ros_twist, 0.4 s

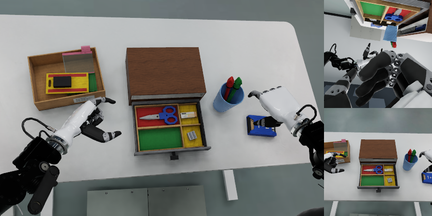R 414 -211 158, 13 45 -88, 96 17 23, 73, tips -45 107 189, -41 194 200, -49 123 148, -68 130 138, -87 137 128. L 377 193 178, 11 -98 -18, 98 14 -15, 82, tips 35 92 187, 34 204 194, 43 125 148, 65 130 140, 85 134 133. Camera 136 203 911, 34 -17 -92, -4 -99 17

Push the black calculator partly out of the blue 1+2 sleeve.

right_twist: {linear: {x: -0.013, y: -0.199, z: -0.102}, angular: {x: -0.20, y: 0.25, z: -0.34}}
right_gripper: {position: 0.088}
right_thumb: {thumb_x: 0.000, thumb_y: -0.013, thumb_z: 0.002}
right_index: {index_x: 0.006, index_y: 0.013, index_z: -0.005}
right_middle: {middle_x: 0.000, middle_y: 0.000, middle_z: 0.000}
right_ring: {ring_x: 0.000, ring_y: 0.000, ring_z: 0.000}
right_little: {little_x: 0.000, little_y: 0.000, little_z: 0.000}
left_twist: {linear: {x: -0.005, y: -0.003, z: 0.000}, angular: {x: -0.01, y: -0.01, z: -0.01}}
left_gripper: {position: 0.087}
left_thumb: {thumb_x: 0.000, thumb_y: 0.000, thumb_z: 0.000}
left_index: {index_x: 0.000, index_y: 0.000, index_z: 0.000}
left_middle: {middle_x: 0.000, middle_y: 0.000, middle_z: 0.000}
left_ring: {ring_x: 0.000, ring_y: 0.000, ring_z: 0.000}
left_little: {little_x: 0.000, little_y: 0.000, little_z: 0.000}
